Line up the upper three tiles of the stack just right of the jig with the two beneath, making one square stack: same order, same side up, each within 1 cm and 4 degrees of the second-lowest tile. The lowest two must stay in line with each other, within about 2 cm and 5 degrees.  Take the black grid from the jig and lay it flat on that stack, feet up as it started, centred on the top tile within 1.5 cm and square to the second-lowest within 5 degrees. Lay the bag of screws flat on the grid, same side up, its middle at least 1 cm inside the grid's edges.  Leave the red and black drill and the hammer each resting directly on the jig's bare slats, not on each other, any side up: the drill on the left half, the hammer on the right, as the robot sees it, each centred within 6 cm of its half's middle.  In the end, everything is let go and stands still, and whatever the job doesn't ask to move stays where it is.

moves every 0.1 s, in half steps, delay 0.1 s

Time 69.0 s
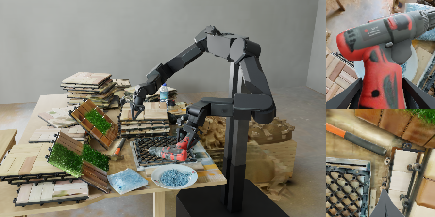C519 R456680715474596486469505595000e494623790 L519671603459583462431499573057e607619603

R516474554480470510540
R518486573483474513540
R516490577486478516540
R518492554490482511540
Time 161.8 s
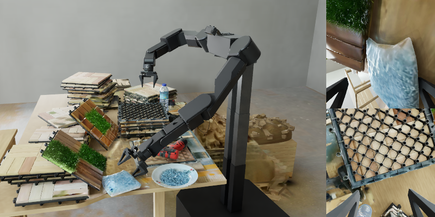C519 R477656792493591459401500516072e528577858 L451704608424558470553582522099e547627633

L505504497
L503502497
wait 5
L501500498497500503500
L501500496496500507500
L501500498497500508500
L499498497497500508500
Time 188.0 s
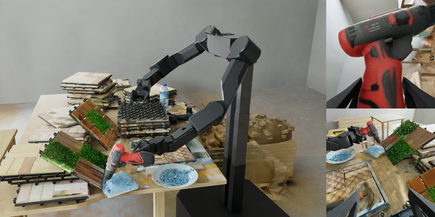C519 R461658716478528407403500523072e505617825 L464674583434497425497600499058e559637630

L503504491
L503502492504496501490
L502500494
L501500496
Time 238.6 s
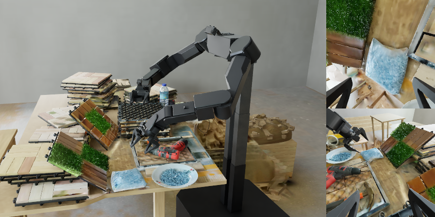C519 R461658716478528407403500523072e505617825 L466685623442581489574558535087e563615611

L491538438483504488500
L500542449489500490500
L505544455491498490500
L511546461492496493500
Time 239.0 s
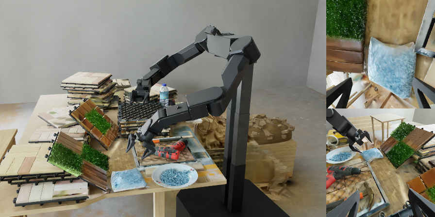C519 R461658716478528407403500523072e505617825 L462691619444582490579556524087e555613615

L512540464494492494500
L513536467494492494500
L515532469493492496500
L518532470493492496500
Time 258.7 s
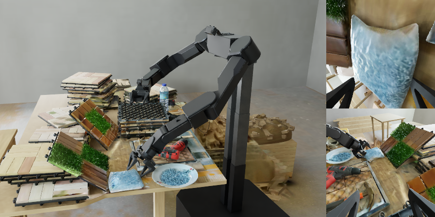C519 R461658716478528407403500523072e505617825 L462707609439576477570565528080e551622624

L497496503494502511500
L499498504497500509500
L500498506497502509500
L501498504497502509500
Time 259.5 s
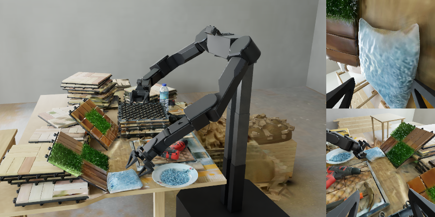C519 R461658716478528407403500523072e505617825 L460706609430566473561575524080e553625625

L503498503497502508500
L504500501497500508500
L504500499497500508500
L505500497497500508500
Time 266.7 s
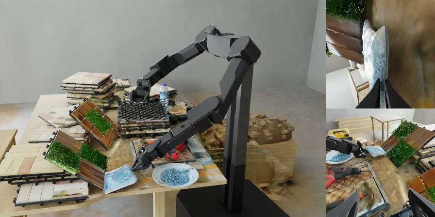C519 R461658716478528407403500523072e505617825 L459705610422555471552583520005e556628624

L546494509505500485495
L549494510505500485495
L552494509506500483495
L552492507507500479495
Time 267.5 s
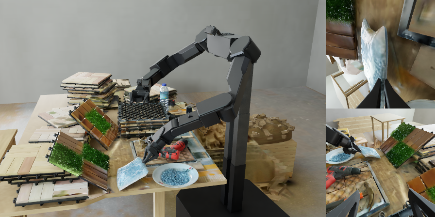C519 R461658716478528407403500523072e505617825 L473697615438575477571566524004e566619611

L535482497506500475497
L530482493507498473497
L528484491507498473497
L525486489507498473497
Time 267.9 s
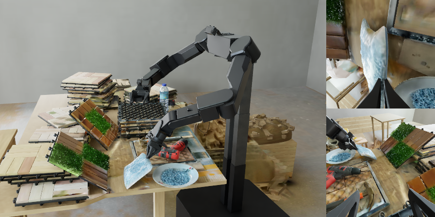C519 R461658716478528407403500523072e505617825 L478692617452586481582551527004e566613609

L524488485505496472497
L515490480505494472497
L508494477506494470498
L501496479506494470498
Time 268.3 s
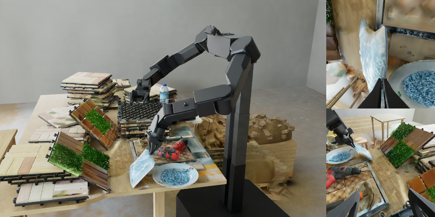C519 R461658716478528407403500523072e505617825 L481687617468594486590535528002e562608608

L499498483503494472498
L499502483503494473498
L498506482504494474499
L497508478504494476499
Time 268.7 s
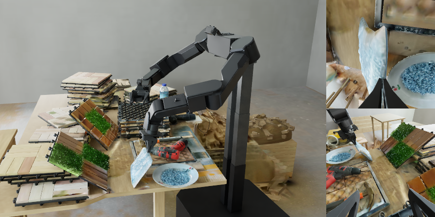C519 R461658716478528407403500523072e505617825 L479684616483598490594519528001e552603613

L499508477501494477500
L504510474499492478500
L508510471498492480500
L506516470497494484540
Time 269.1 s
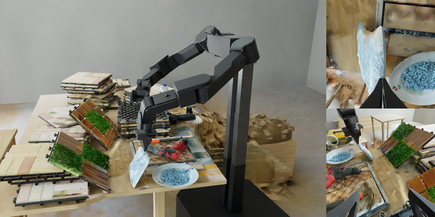C519 R461658716478528407403500523072e505617825 L475683617493600495596508529000e541598621

L505522468493492489540
L510534470492492493529
L521544475494494494508
L523546480494494494500
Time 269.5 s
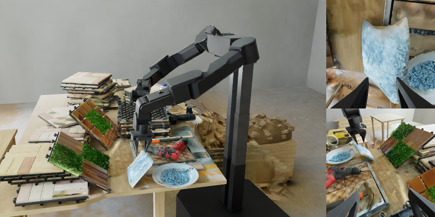C519 R461658716478528407403500523072e505617825 L471683614493600494595508530039e534596628

L525552489496496492500
L529546495497498491500
L534548492497496489500
L534552492499496491500
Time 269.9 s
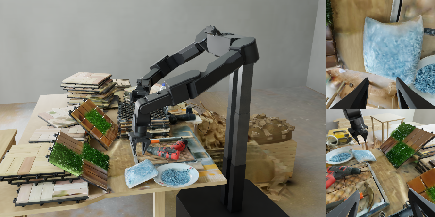C519 R461658716478528407403500523072e505617825 L468685613490599493595512530039e532596631

L535554489495496490500
L537554496497496489500
L534552492495496490500
L532552492497496491500
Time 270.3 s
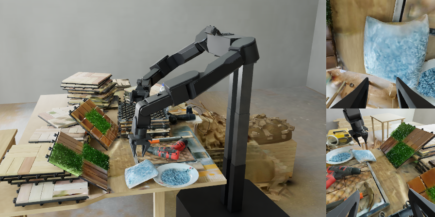C519 R461658716478528407403500523072e505617825 L467688612488599492594514530039e531597633

L538550494497496489500
L541544491496494488461
L538538494499496489461
L537536498501496490477
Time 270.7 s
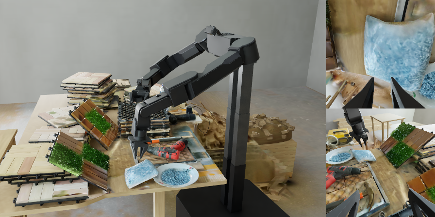C519 R461658716478528407403500523072e505617825 L467690612488599490594515530013e529599635

L538534494499496489500
L537534496501496490500
L529528495501496492500
L518514491
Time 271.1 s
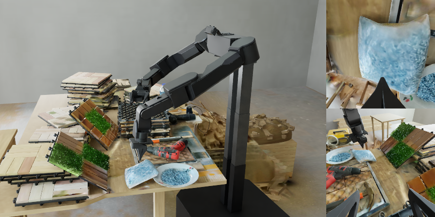C519 R461658716478528407403500523072e505617825 L470693613490599491595512530000e530600635

L506504494
L500502506
hold
L498502506
L498502506
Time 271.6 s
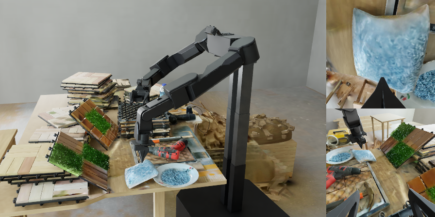C519 R461658716478528407403500523072e505617825 L472694611492599490594511532000e530601635

hold
L503500497
L503500497
hold
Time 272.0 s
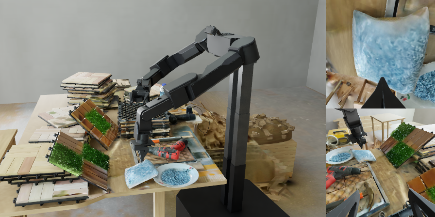C519 R461658716478528407403500523072e505617825 L471694612492599490594511531000e529601636

hold
hold
L499500504501500503540
L501498504501500504540
L504498499501500504540
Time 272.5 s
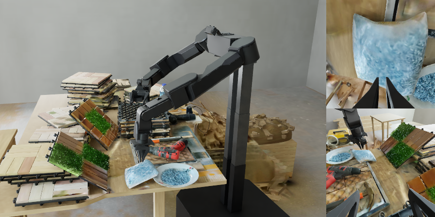C519 R461658716478528407403500523072e505617825 L471694613492599490594511531020e530601635

L506496494500500506540
L501494503497500508540
L499494508499500508526
L501494509499500508510
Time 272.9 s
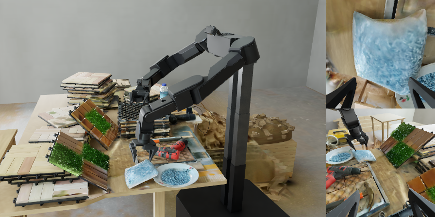C519 R461658716478528407403500523072e505617825 L472694613488599489594514531079e536602628

L502492507497498508500
L504490508499498510500
L504490508499498510500
L506488506498500512500
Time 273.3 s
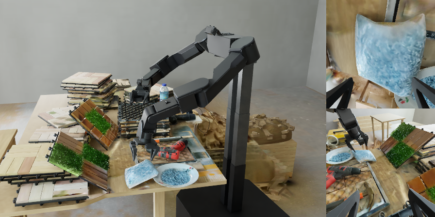C519 R461658716478528407403500523072e505617825 L473693614483598488593520532085e542604622

L504488508498500512500
L506486508498498512500
L505486510496498513500
L507484511495498515500
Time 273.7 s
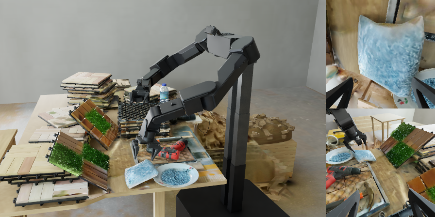C519 R461658716478528407403500523072e505617825 L474692615476596486590528532085e549607617

L509486511497498514500
L511484512497498516500
L509480510496496518500
L514484515496498518500
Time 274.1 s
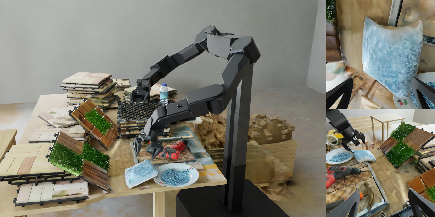C519 R461658716478528407403500523072e505617825 L475691617466592483586538533085e557610613

L514486515491496520500
L517494525484498522500
L523502533482500523500
L522510535482498521500
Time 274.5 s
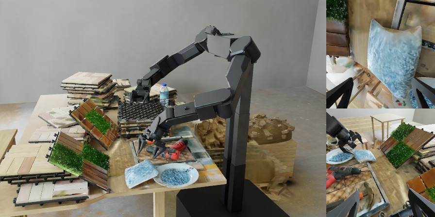C519 R461658716478528407403500523072e505617825 L477690620452584475578554531085e564614610

L519512525484498518500
L515510518487498515500
L511504510493498508500
L508508507494498504500
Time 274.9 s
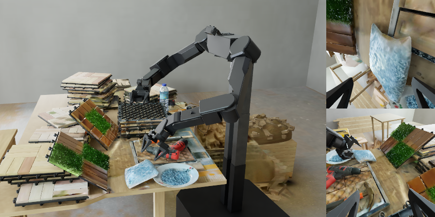C519 R461658716478528407403500523072e505617825 L479693624442575467570566526085e569620611

L501506498494496506500
L503512499494496504500
L506516494492496504500
L504518495492494504500
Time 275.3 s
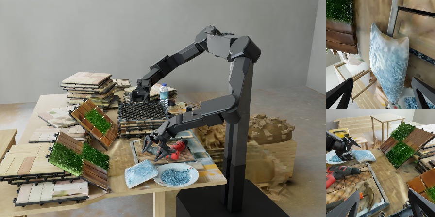C519 R461658716478528407403500523072e505617825 L480694623439571464567570524085e570622611

L503518497494494504500
L502512501
L505508497
L501502496
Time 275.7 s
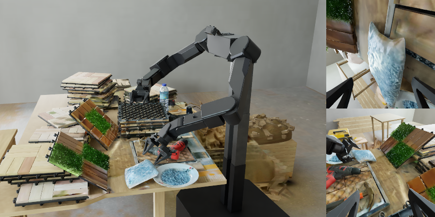C519 R461658716478528407403500523072e505617825 L480697623437568463565573524085e571624612

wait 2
L494504492496496501500
L488506492495496503500
L485508487494496504500
L484508486494496504500
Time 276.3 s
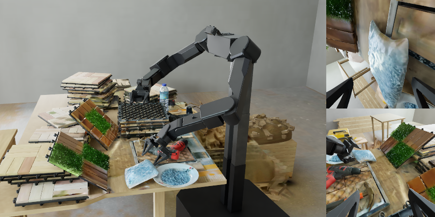C519 R461658716478528407403500523072e505617825 L478698622436566460563574523085e570625614

L486510485494496504500
L486508485496496505500
L488508485497496503500
L488508485495496503500
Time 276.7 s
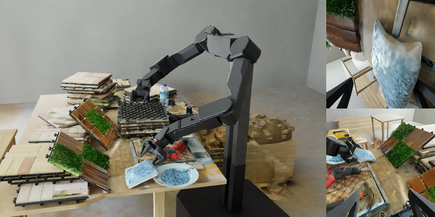C519 R461658716478528407403500523072e505617825 L475699620435563458560577522085e568627616

L489506488
L491504490497496501500
L487500487
L487500489497496503500
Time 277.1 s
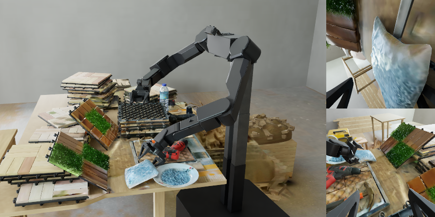C519 R461658716478528407403500523072e505617825 L474701619435562456559578522085e566628617

L489496490
L494496494
L494492494
L493492496
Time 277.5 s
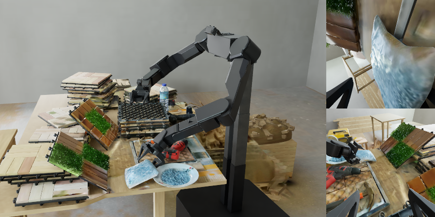C519 R461658716478528407403500523072e505617825 L473702618435561455558579522085e565628618

L493492496
L494494498
L496494499
L496494499
L496494499
L496494499
L496494499
L496494499
L498496499
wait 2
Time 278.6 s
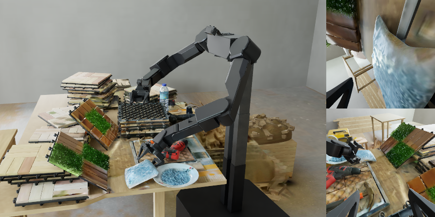C519 R461658716478528407403500523072e505617825 L473702618434560455558579522085e565628618

hold
L500500500500500500460
L500500500500500500460
L500498500500500500460
L498496499499500502460
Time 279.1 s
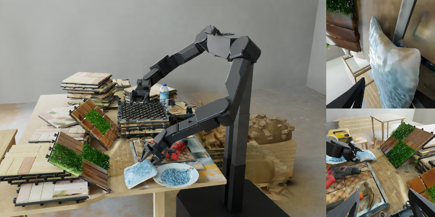C519 R461658716478528407403500523072e505617825 L473702618435561455558578521042e565628618

L499498497499500502466
L499498497500500500481
L499498497500500500482
L499498497500500500482
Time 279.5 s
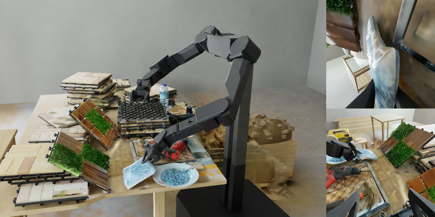C519 R461658716478528407403500523072e505617825 L473702618435561455558578521019e565628618

L499498497500500500482
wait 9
L498480499
L498464499
L496448507
L492434504504502508490
L487416502505502510490
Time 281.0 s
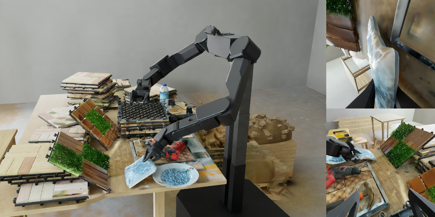C519 R461658716478528407403500523072e505617825 L475700619437563455561576521019e566626616

L484404505507504511490
L482398509509506511490
L482396511511504512490
L483404507509504511490
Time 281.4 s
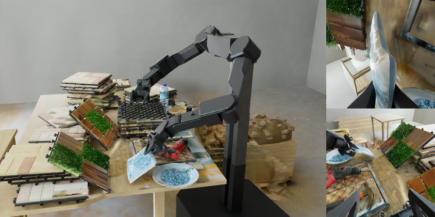C519 R461658716478528407403500523072e505617825 L476690620436565460562575523017e570621611

L485414508507504511490
L486438504503502509490
L485454501501502511490
L487466500501500509490
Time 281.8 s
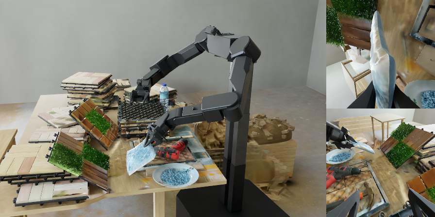C519 R461658716478528407403500523072e505617825 L476681622434566463562575524017e572618608

L488466498501500509490
L488468498501500509490
L488468498501500509490
L489474496500500506490
L491480497
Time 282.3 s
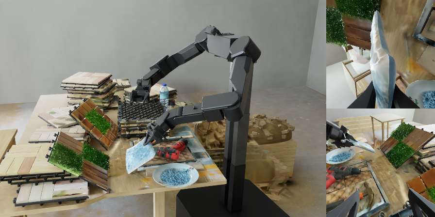C519 R461658716478528407403500523072e505617825 L475679622433565464560576524017e572617608

L494488498
L498494499
hold
hold
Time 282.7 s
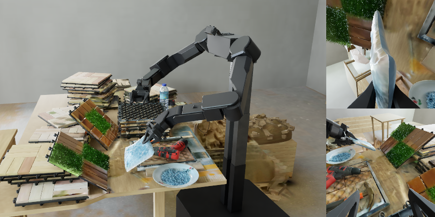C519 R461658716478528407403500523072e505617826 L474677621432563464559577524017e572616607

R505500523507500498500 L499492521502508501490
R509498547514498496500 L499482542501516503490
R512492570518498498500 L498474563501522504490
R514492578522498497500 L497470573503526505490
R519488563518496496500 L500476570503524505490
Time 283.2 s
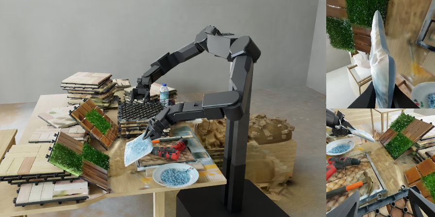C519 R463660726479539410403501523072e507613832 L474673628427562471559578520017e573615607

R518484561518496498500 L502480562501522504490
R514482564520496498500 L503482560499522502490
R514482572522496499500 L503480560499522502490
R508484545513498500500 L500486544501514503490
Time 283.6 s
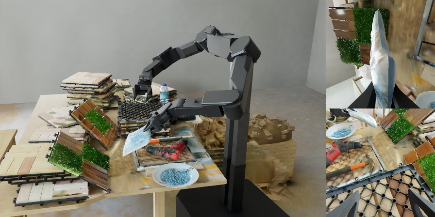C519 R466660740482553417402501521072e511605840 L474669640422561483560579512017e572614606

R509484541511498499500e520476528 L499484548501516503490
R516488552516496497500e524472529 L501484555501520503490
R512480571518500498500 L500478568503522505490
R511494556515502499500 L501484555501516504490
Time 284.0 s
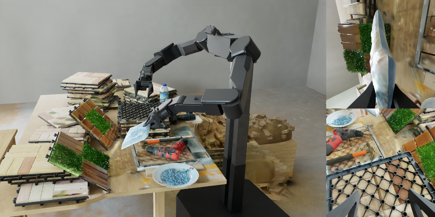C519 R468658750484562423402500520072e514599845 L474665648420559492559581506017e571613606

R514492545513498498500 L501488555501518503490
R521492549516494495500 L500488563501522503490
R516488573520498496500 L500482576503524505490
R501486553515502501500 L499486559503516503490
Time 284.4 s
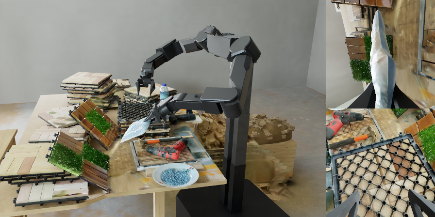C519 R471659762488572432402501519072e518593850 L474662655418557500557582500017e570612606

R506486544513500500500 L497490565503518503490
R518488548516496497500 L498494575503522503490
R516486571520496496500 L499492590505526504490
R504486550513500498500 L498494575505520504490
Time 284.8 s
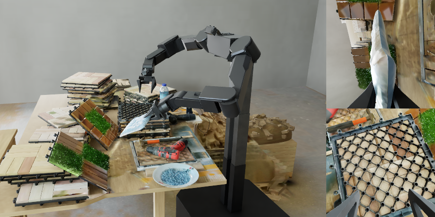C519 R474658774490580442402500517072e522587854 L474659662417556509555583495017e568611607

R502488545513502498500 L499496578505522504490
R510490558518498498500 L499500584503526503490
R506488559515500499500 L499500580503524503490
R499488552515502501500 L499500592505526504490
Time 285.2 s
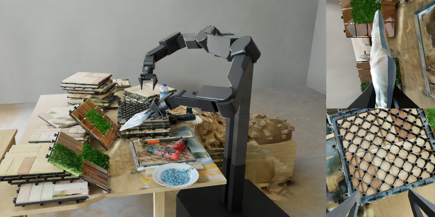C519 R476657784493587451401501516072e526582857 L474658673418554522552584488017e565612609

R503492541513500500500 L499500597504528506490
R502492532509500499500 L499502584505524504490
R498492525 L500502587505524504490
R493492508 L499504586504526506490
